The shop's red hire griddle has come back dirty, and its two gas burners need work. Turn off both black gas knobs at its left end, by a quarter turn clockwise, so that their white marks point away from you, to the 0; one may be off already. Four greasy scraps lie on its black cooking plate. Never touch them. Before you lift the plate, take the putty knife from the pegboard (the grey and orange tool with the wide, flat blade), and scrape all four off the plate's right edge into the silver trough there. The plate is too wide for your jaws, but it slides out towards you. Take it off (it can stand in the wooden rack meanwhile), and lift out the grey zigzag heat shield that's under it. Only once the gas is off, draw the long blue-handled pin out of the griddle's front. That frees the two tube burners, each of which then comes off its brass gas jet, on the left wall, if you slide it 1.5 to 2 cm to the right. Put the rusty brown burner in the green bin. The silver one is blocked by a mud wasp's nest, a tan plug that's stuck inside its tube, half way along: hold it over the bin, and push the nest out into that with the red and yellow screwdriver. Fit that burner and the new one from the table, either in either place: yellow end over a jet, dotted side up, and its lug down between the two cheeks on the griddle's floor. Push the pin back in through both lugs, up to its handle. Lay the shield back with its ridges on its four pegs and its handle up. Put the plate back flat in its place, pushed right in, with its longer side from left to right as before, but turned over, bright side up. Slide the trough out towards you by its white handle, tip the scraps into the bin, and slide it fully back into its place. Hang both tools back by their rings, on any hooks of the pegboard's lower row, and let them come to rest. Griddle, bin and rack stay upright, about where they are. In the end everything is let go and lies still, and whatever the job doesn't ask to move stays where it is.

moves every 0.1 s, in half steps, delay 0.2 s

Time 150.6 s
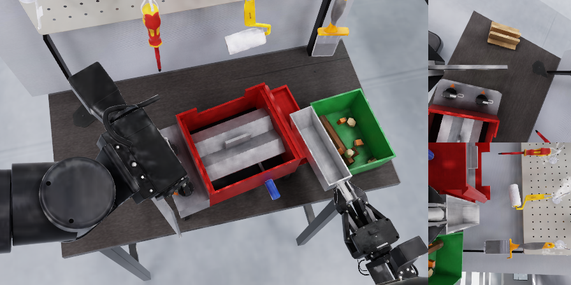C568 R566711311459500591591501541017e612656212 L475663303480595524579501562005e415581253

R500496502
R500496502
R500496502
R500496502
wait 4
R498504500
R496510499
R494512499
R494512499
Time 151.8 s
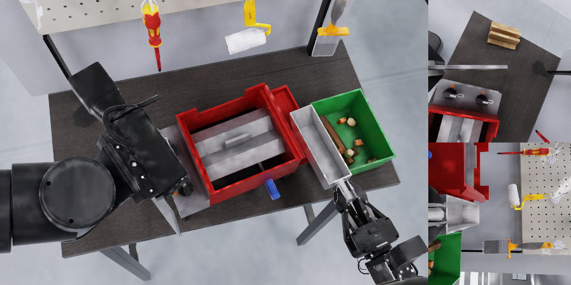C568 R565711312460499591591501540017e612656212 L475663303480595524579501562005e415581253

R494514499
R494512499
R490506499
R487502503
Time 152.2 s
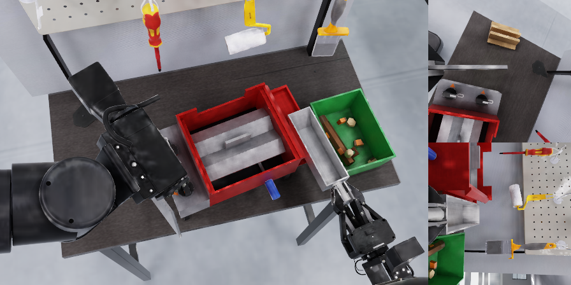C568 R565713311460500592592501540017e610657213 L475663303480595524579501562005e415581253

R485502502
R491502502
R489502501
R486504505
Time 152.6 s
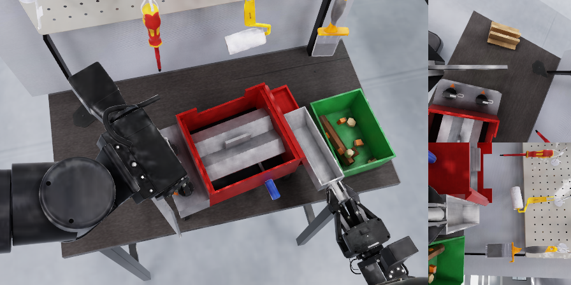C568 R562713312459499591591500541017e608658214 L475663303480595524579501562005e415581253

R484502504
R489502503
R492502506e505502514
R493502511e504502517
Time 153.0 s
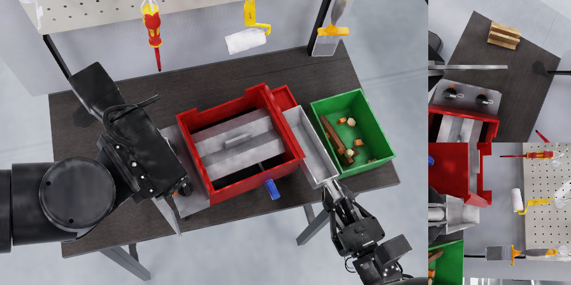C568 R560713313459499591591501541017e607659214 L475663303480595524579501562005e415581253

R495502513
R495502513
R495504513
R496504509
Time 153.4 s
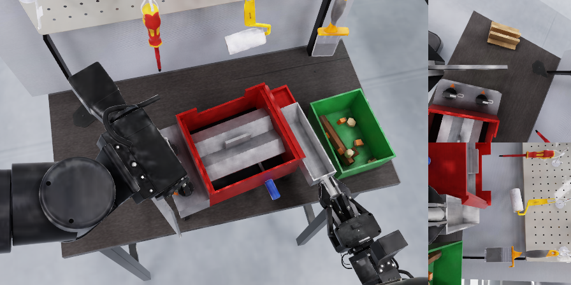C568 R559713315459499591591501541017e607659216 L475663303480595524579501562005e415581253

R496504509
R495502511
R495502513
R492502515
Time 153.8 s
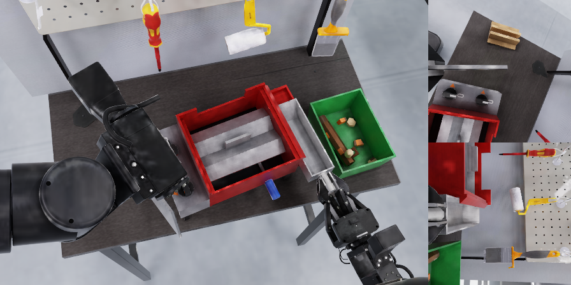C568 R558713317460499592592500540017e607659218 L475663303480595524579501562005e415581253

R492502515
R494504509
R496504509
R493504511e501502519
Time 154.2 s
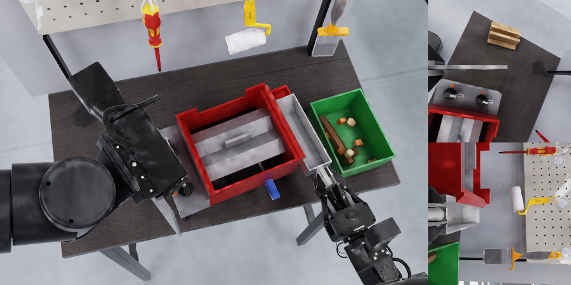C568 R557713320460499592592500540017e606660220 L475663303480595524579501562005e415581253

R493502513e501502519
R493502513
R495504513
R498504510
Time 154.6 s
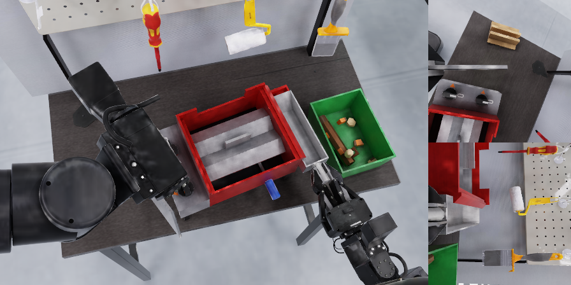C568 R555713322459499591591501541017e606660222 L475663303480595524579501562005e415581253

R496502509
R493504511
R492504515
R492504515
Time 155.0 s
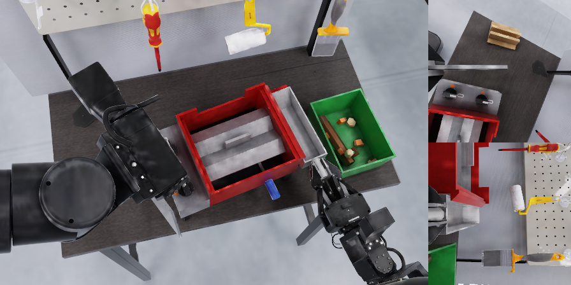C568 R555713324460499592592500540017e605661223 L475663303480595524579501562005e415581253

R495502513
R496502509
R497504503
R498504500
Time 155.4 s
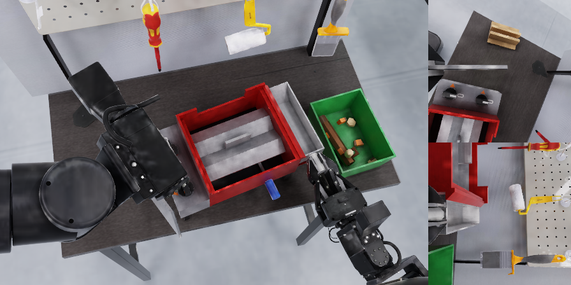C568 R554713327460499592592500540017e604661225 L475663303480595524579501562005e415581253

R499504498
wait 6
R500500500500502500524
R500500500500502500524
R500500500500500500520
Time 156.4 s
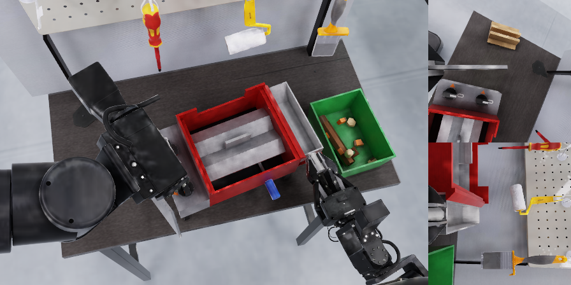C568 R553713327460499591591501540018e604662225 L475663303480595524579501562005e415581253

R502502500500500500506
hold
hold
hold
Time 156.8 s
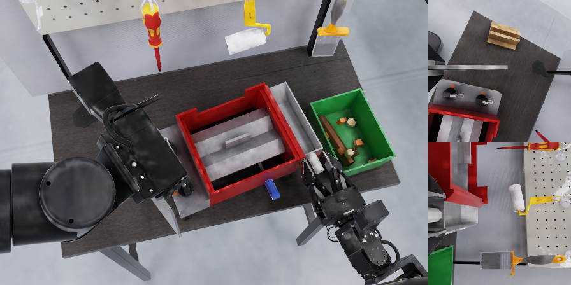C568 R553713327460499592592501540039e604662225 L475663303480595524579501562005e415581253

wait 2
R513500474
R524500448
R511486435498498500490
R490468435499494498490
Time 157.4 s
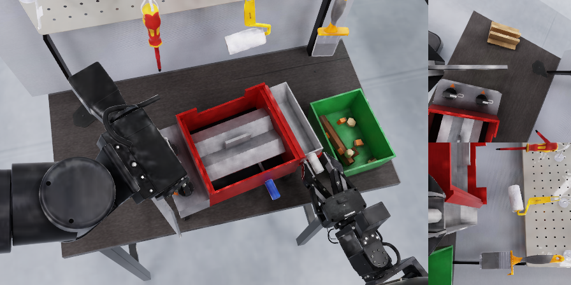C568 R553713326460498591591501540039e604661225 L475663303480595524579501562005e415581253

R458444448499490498493
R437436455498490500500
R432440460500490502500
R440458460498492500500
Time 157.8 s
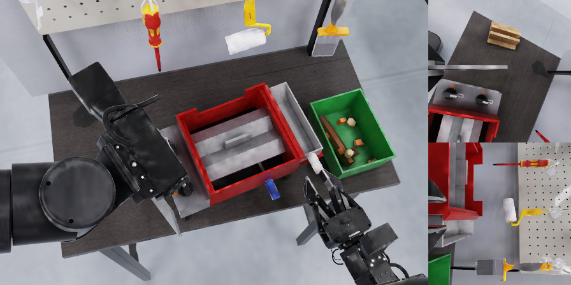C568 R550705314456499590590500544031e612657215 L475663303480595524579501562005e415581253

R445468463499492498500
R441472462498494500500
R441478462498494500500
R440478460498494501500
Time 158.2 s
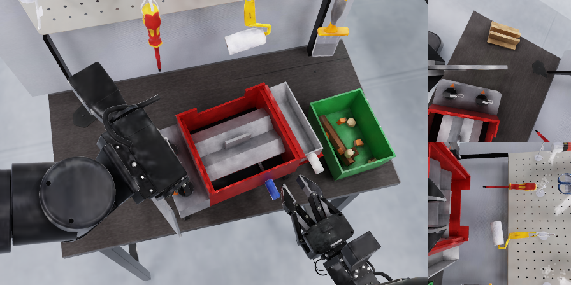C568 R537696307451500587587500549031e614654211 L475663303480595524579501562005e415581253

R440478460498494500500
R438478459498494500500
R440478460498494500500
R440478460498494501500
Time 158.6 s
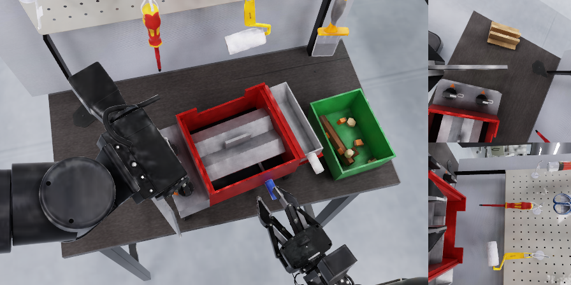C568 R525691300447501585585500553031e612654208 L475663303480595524579501562005e415581253

R440478460500494502500
R440478462500496500500
R440480462498496500500
R440478462498494500500
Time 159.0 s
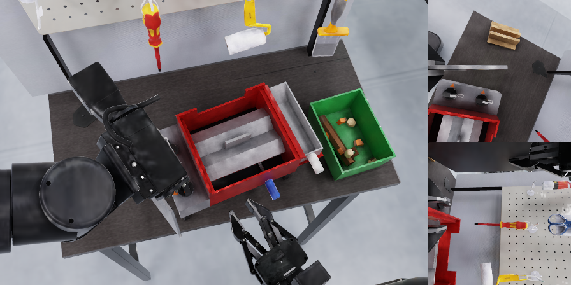C568 R513687293443501582582500557031e608655205 L475663303480595524579501562005e415581253

R445480463498494500500
R465486477
R472488480e499506512
R472490480500498500500e502506517
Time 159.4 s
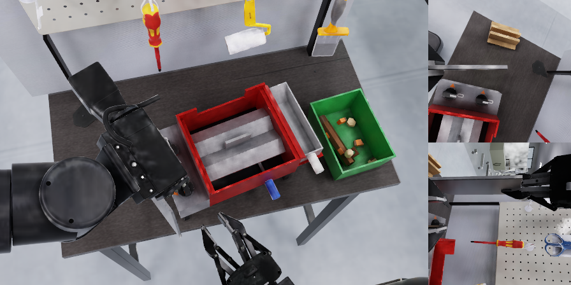C568 R502683286440502580580500560031e604656202 L475663303480595524579501562005e415581253

R470486482
R477490486500496500500
R482492489
R484494492
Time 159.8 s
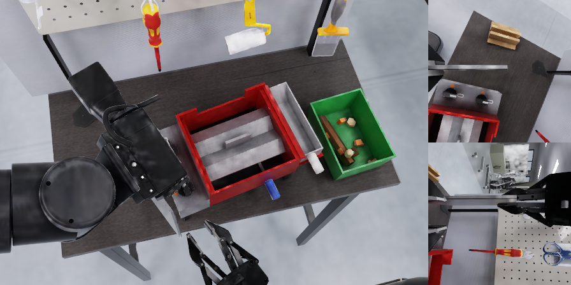C568 R497681283439502579579500561031e603657204 L475663303480595524579501562005e415581253

R485494492e504506517
R488494491e507506522
R488494491
R487494493500498500500
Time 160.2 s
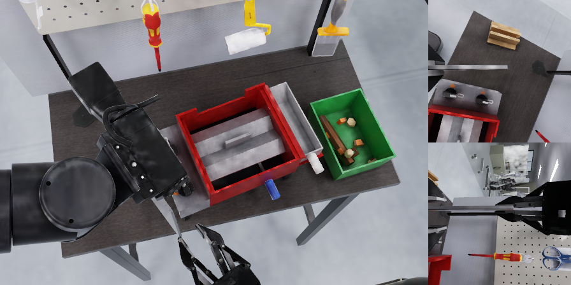C568 R493680281439502579579500561031e602658205 L475663303480595524579501562005e415581253

R493496496
R496496499
hold
hold
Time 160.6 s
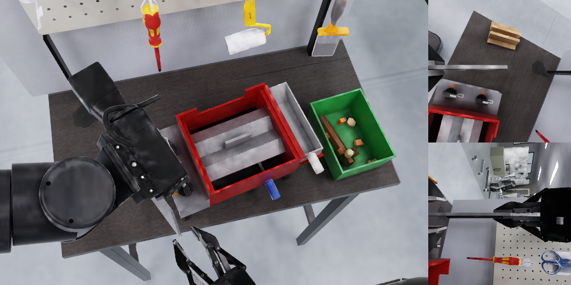C568 R492679280438502578578500562031e602658206 L475663303480595524579501562005e415581253

hold
R491500512
R479502526
R475502535
R474504537e479518540
R476504537e484518547
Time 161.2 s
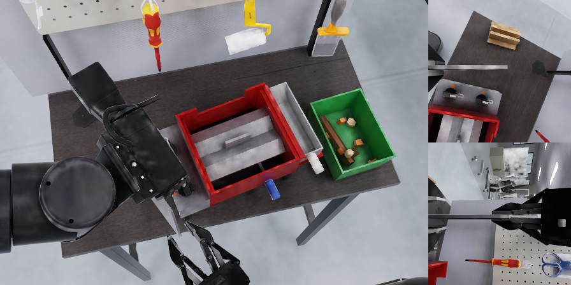C568 R489679283438502578578500562031e600660208 L475663303480595524579501562005e415581253

R473502534
R484502521
R494500509
R500502500500500500469
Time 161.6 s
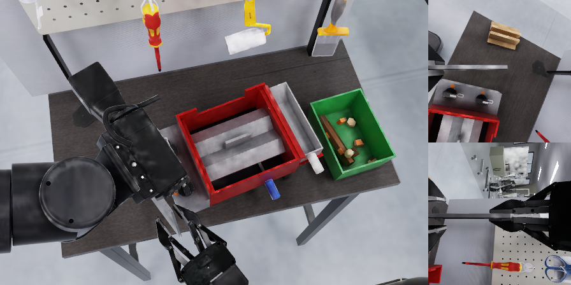C568 R484680289438502578578500562031e596662214 L475663303480595524579501562005e415581253

R500502500500500500469
R502502500500500500480
hold
R500502500500500500495
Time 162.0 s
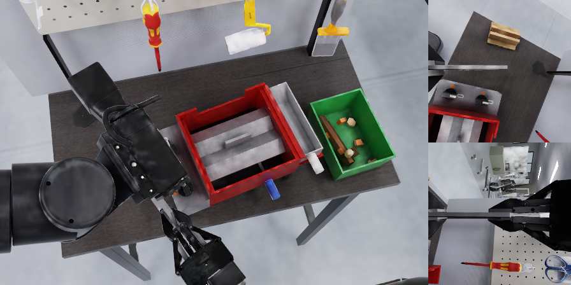C568 R484680290438502579579500562005e595663215 L475663303480595524579501562005e415581253

R500500500500500500495
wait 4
L500500500500498500536
L500500500500498500535
L500502498500500500528
R500494500 L499504498500500500510
R500496500 L499504496
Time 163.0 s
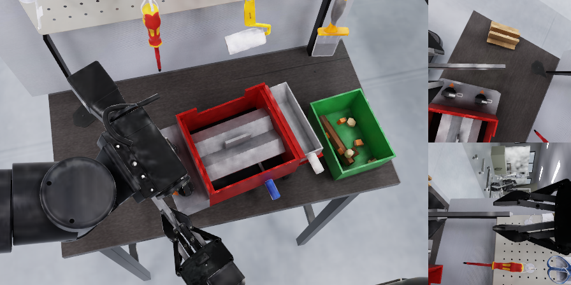C568 R484681290438503579579500562005e595663215 L475663303480595525578500562034e415581253

L499504496
L499504496
L497504495
L497504495
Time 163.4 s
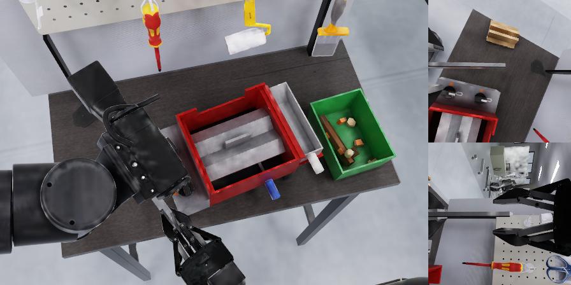C568 R484680290438502579579500562005e595663215 L475663304480595525578500562039e415580253

L499504496
L499474496
L497444495
Re511502521 L498444501
Re512502528 L495454503503512497500
L492458498506522493500
R521500514495500513496 L486464498509526490500
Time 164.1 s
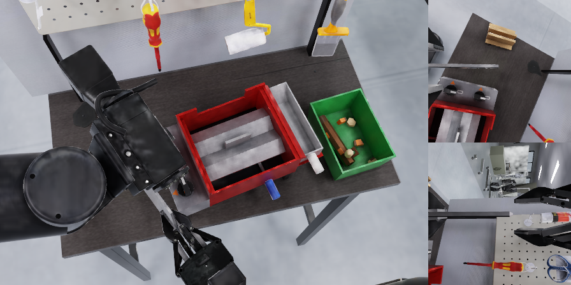C568 R484680290438502579579501562005e596663216 L475654303481595526580500561039e413577250

R546504528485504525496 L484478498509528490500
R563508537482506529496 L482486497509528490500
R561510534482506529496 L484488498507528489500e463518443
R559510534482506529496e525494506 L482488497507528489500e467522444
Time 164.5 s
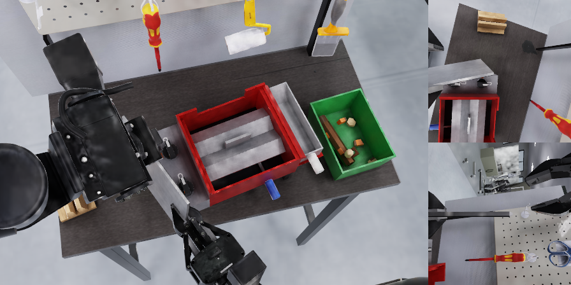C568 R488680292438500579578511561005e598662219 L475648303492594533589492545039e407575242

R559510534482506529496e523494506 L484490498507528487500
R559506534484506529496 L484490498507528487500
R559506534484506529496 L482488499509528490500
R558510531482506529496 L482486499509528490500
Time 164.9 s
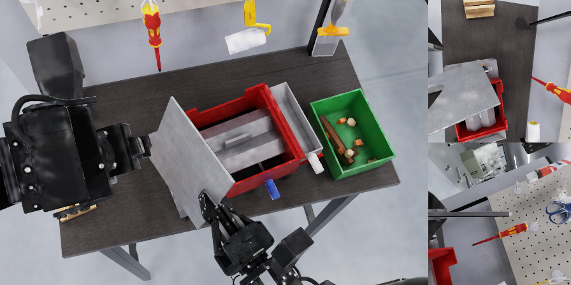C568 R499682298442498581575537555005e603661219 L473645303508592539596482523039e401578231

R558510531482506529496 L484486498509528490500
R551510527484504529496 L484486500509528490500
R544514524484504529496 L484486500509528488500
R534520519482504529496 L487492501506516493500
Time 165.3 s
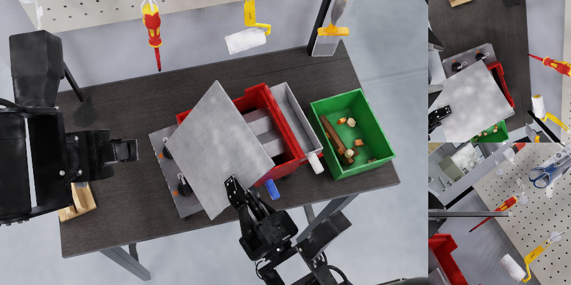C568 R512683306446496584565562544005e606660218 L471642303527587542596472496039e398579223

R529520516482506529496 L491498502
R521522514484506531496
R516526510484504531496 L499504498
R513530507482504529496 L499504498
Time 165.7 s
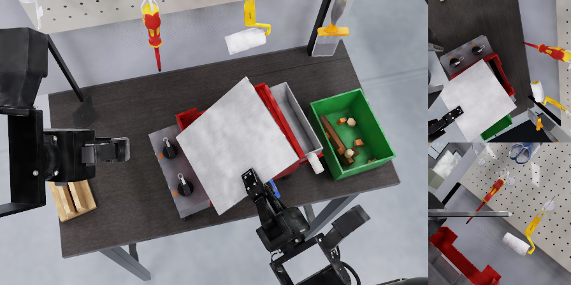C568 R519687309451496587550580533005e606659217 L469640303534584542594469486039e397579220

R511528507482504529496 L499504498
R507528504482504530496 L499504498
R509528506484504531496 L499504498
R503516503491502518496 L499504498
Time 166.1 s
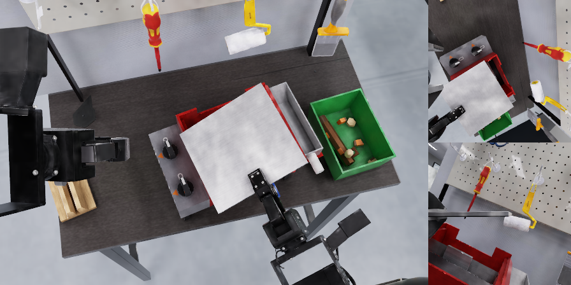C568 R522693311455497589532593519005e604660215 L469640303534584543594469486039e397579220

R503514503492502515496 L499502498
R503516503489502520496
R503518503489502520496
R501508502495500511496e505500512
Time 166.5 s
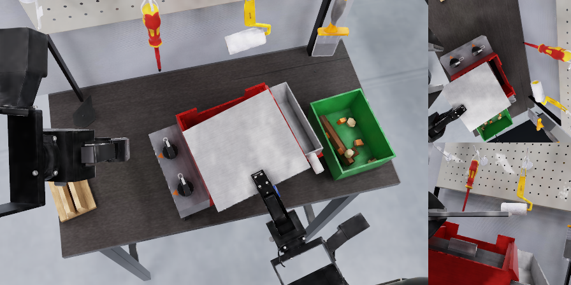C568 R523697312458498591517598510005e602661214 L469640303534584542594469486039e397579220

R500506502496500509496e507500514
R497506503495498511496
R497508503494500515496
R499510504494500515496
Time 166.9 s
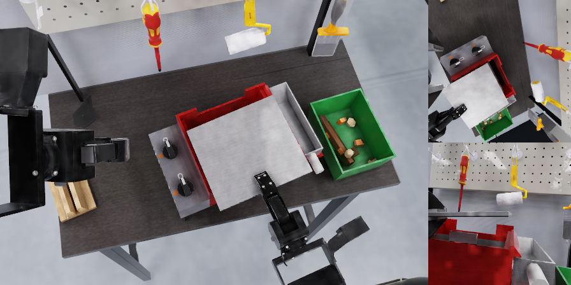C568 R525700312460500592508600504005e602661215 L469640303534584542594469486039e397579220

R501506504497500512496
hold
hold
R498496501
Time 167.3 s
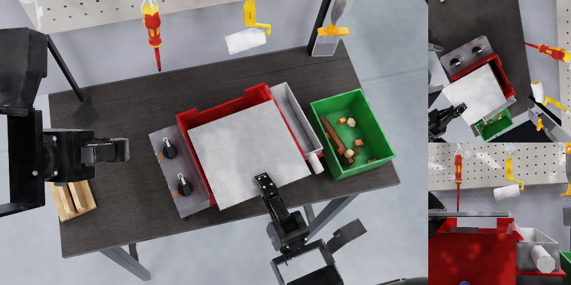C568 R525702313461500592501600500005e601661215 L469640303534584542594469486039e397579220

R498496501
hold
hold
hold
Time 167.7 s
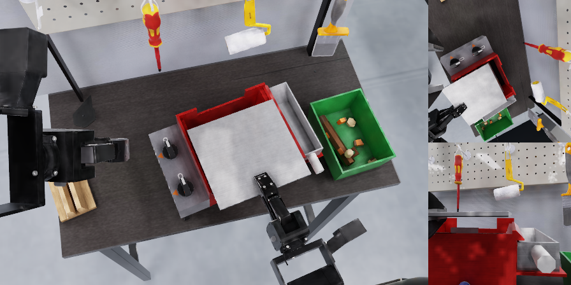C568 R525702313461500592500600500005e601661215 L469640303534584542594469486039e397579220

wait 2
R500502502
R501504502
R503508503
R505508503500498500496
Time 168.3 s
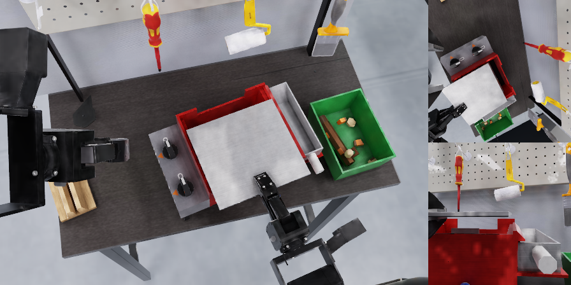C568 R525702313460499592499600500005e601661215 L469640303534584542594469486039e397579220

R503514503e508500517
R501518502e502502517
R494514499
R493508496
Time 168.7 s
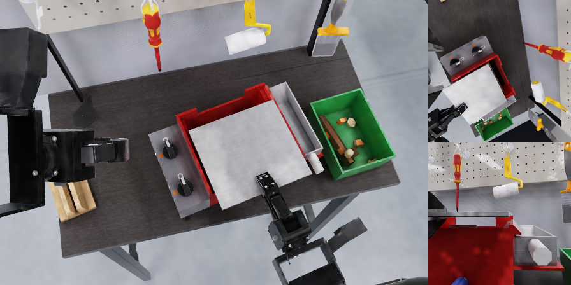C568 R526704313460499592499600500005e602661216 L469640303534584542594469486039e397579220

R493504496
R494504499
R494510499
R496516499
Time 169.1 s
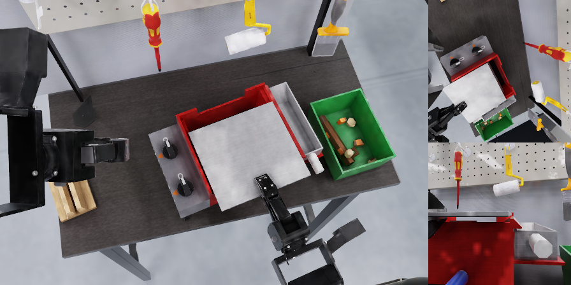C568 R526706313460499592500600500005e601661217 L469640303534584542594469486039e397579220

R496512499e501502513
R498506500e505500512
R496502499498498500526
R499502498498498500526
